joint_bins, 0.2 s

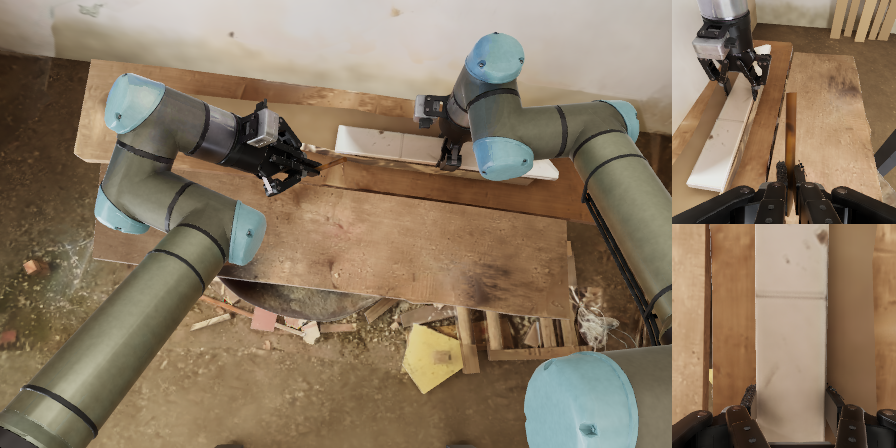R joints 95 -45 69 -114 -88 103, 739 -185 50, -1 4 -100, 99 -11 -1, 56. L joints 66 -60 90 -143 -130 -122, 640 71 197, 0 -71 -71, -100 0 1, 7. Camera 336 25 973, 26 0 -97, 0 -100 0

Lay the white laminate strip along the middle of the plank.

128 128 128 127 128 128 49 128 128 128 128 128 128 1
